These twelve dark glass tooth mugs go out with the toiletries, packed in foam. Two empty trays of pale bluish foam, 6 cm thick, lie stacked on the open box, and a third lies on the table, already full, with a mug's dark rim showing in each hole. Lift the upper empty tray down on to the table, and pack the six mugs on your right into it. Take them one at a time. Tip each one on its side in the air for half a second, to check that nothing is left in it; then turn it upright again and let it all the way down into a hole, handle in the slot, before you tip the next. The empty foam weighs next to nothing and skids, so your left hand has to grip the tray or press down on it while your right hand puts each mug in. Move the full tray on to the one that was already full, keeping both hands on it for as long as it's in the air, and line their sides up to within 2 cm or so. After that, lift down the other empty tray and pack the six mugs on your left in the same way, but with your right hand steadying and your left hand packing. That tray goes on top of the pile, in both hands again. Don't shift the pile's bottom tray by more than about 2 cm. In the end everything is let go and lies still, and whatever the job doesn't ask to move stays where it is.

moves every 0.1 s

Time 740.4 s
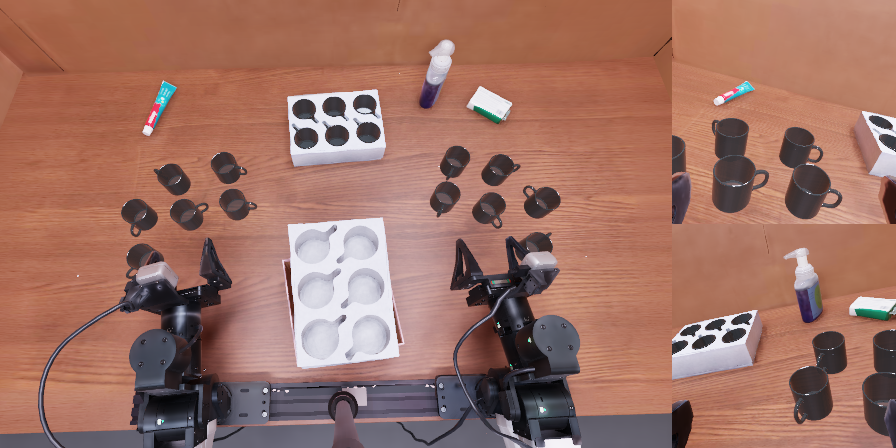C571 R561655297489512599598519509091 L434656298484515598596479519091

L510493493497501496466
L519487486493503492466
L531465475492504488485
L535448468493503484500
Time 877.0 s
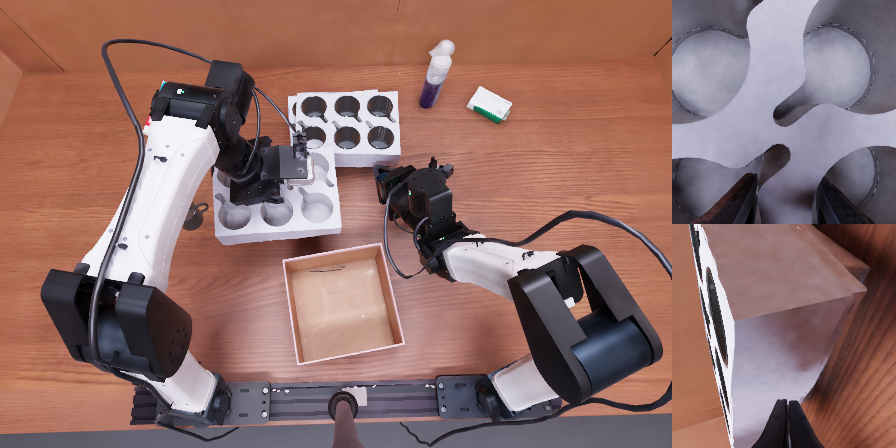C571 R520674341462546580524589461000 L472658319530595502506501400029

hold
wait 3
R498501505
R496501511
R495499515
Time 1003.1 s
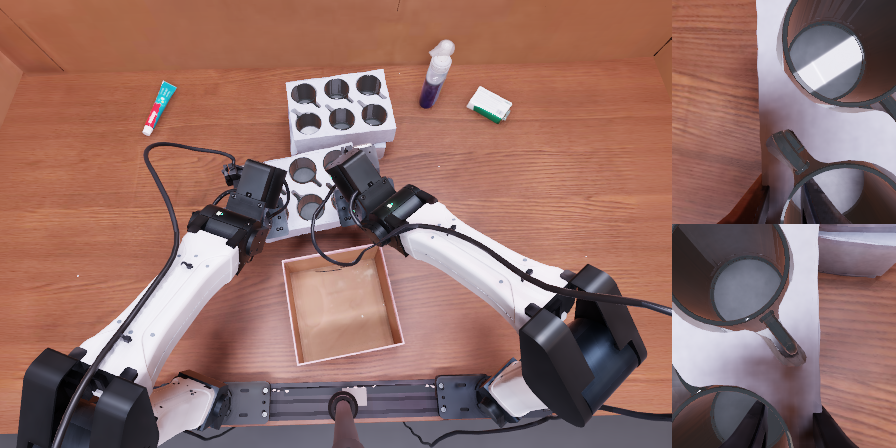C571 R508671328491582556597495523019 L462677317490591541598501521015

L498501500
L498502500500498500504
hold
L499502499
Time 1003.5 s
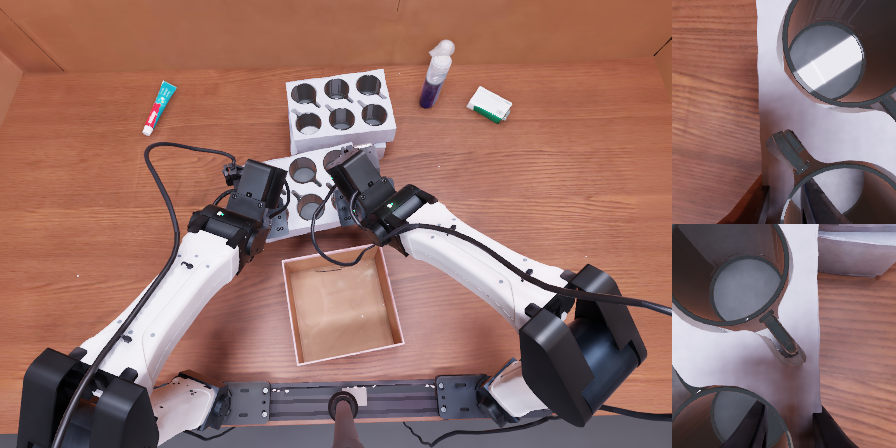C571 R509671328491582556597495523018 L462677317490590541598501521015

L499502499499499500490
L499502499
L500502500500499500504
R501481500 L500483499
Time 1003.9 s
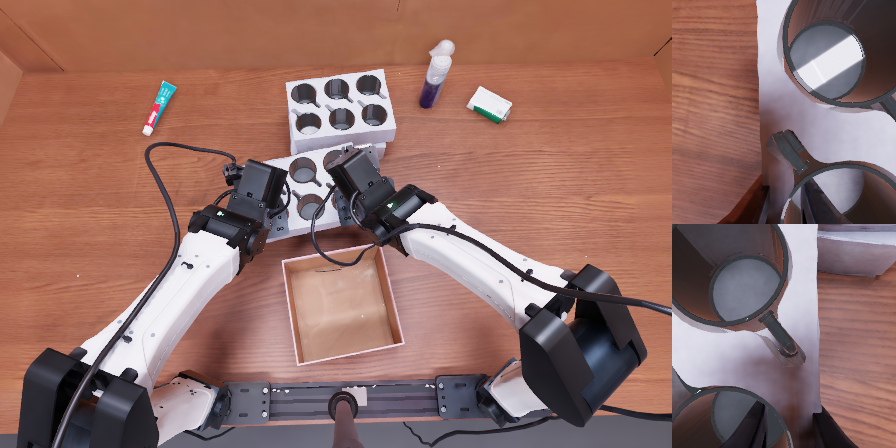C571 R509671328491582556597495522018 L462677317490590542598501521015

R501463499 L499466497
R500446500 L500450500501500499490
R500438503504501501490 L500442502503500499490
R504450517504501501490 L504454517503500499504
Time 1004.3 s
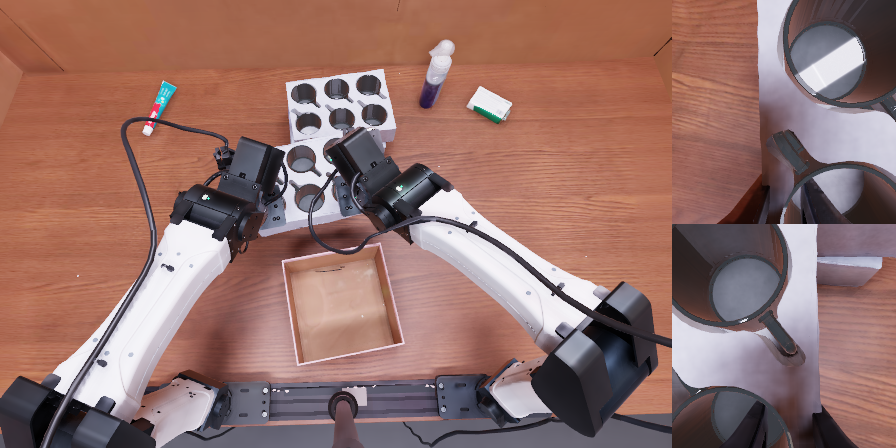C571 R509659327492584554597496522018 L463664316489591539598502521015

R508464531504501501490 L508467531503500499500
R512482542502502500490 L513485544501501499500
R511499546 L513502546497501499500
R509511547497501499490 L511511547495501500500
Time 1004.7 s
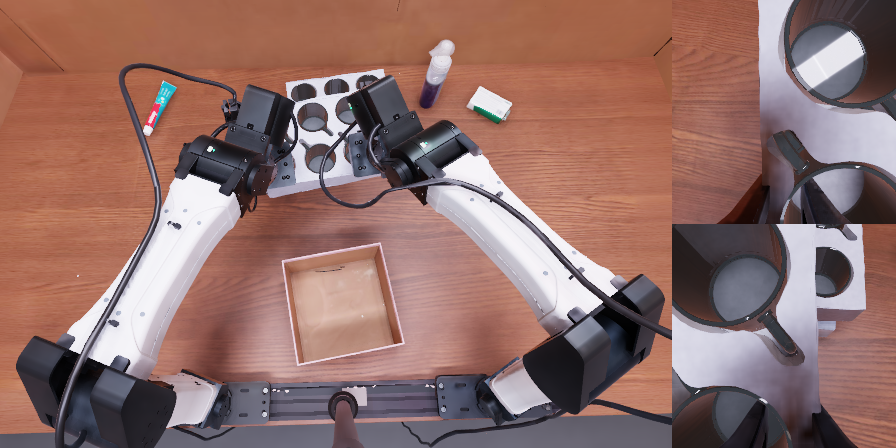C571 R515647341493580559598495518018 L468653333491589545598500518015

R507513546497501500490 L509512546495501500500
R506510547 L508509548496502500500
R506508548498501500490 L509508549497502500500
R507508549 L509508549497502499500
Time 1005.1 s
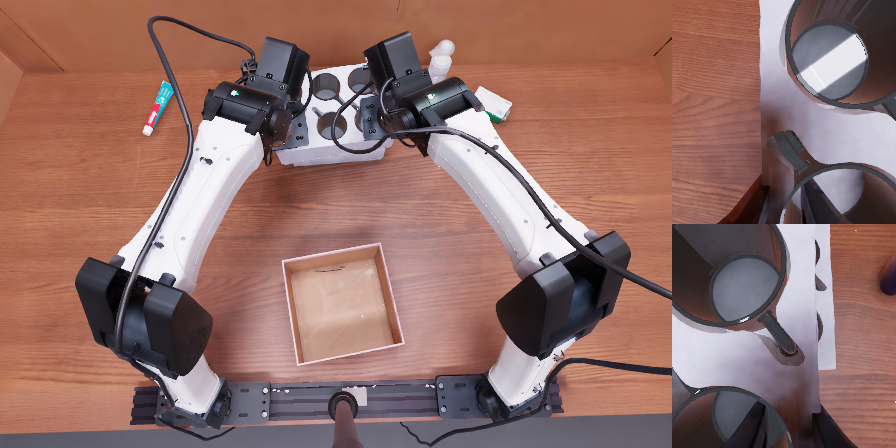C571 R520647354495581559599495515018 L473653347492589544599501516015

R506510549498501500490 L509510549497502500500
R504516543 L508514543496502500500
R503520537496501500490 L506519538495502500500
R499528522493500500490 L502526522491502499500
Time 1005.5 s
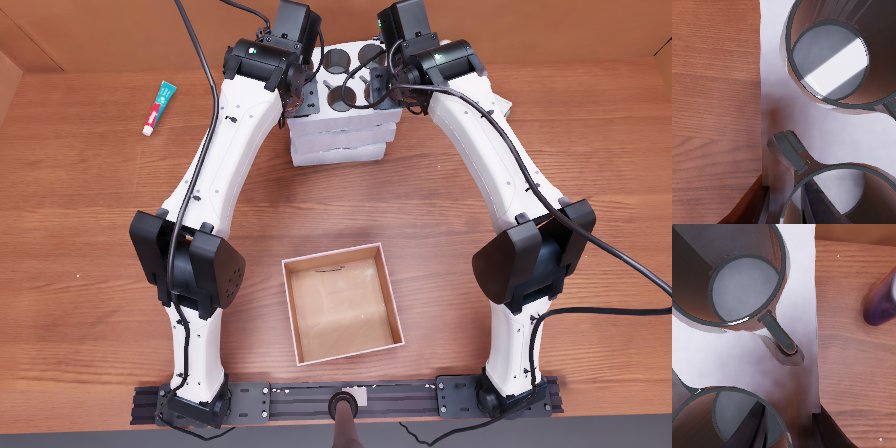C571 R525648369497582557599495512018 L477655364493590543599501514015

R495532512491499500490 L498531510489501499500
R492532505491498500490 L496530502490500499500
R491528504493498500490 L496527501492500499490
R492522503496498501490 L496520501495500499490
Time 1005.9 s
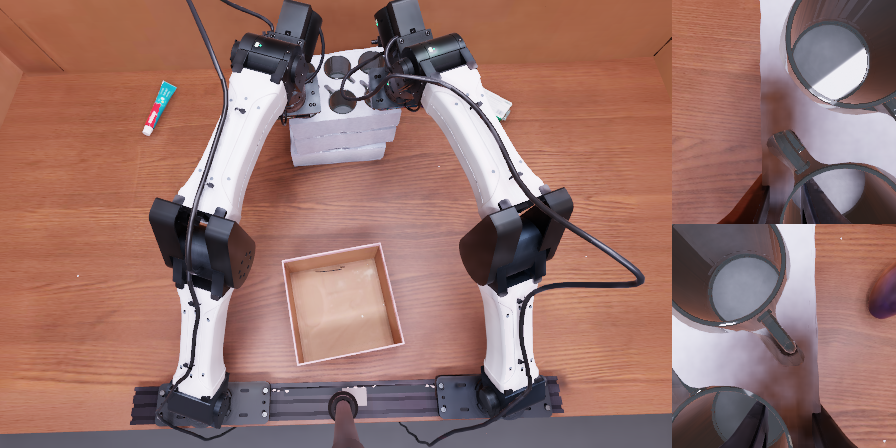C571 R525654371498586551599494512018 L478660365494593536599501514015

R493517502497498501490 L496515500496500499504
R493515502497498501490 L496513500496500500500
R493515502497498501490 L496513499496500500500
R493515502497498501490 L496513500496500500500
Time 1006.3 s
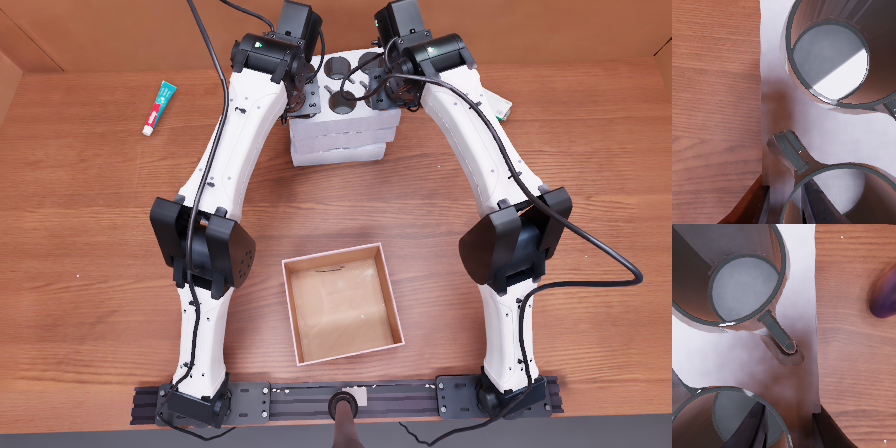C571 R525654371498586551599494513018 L478661365494593536599501514015

R493515502497499501490 L496513500496500500500
R493514501 L497512500496500499500
R495510500 L498509499497501499500
R495510500 L498509499
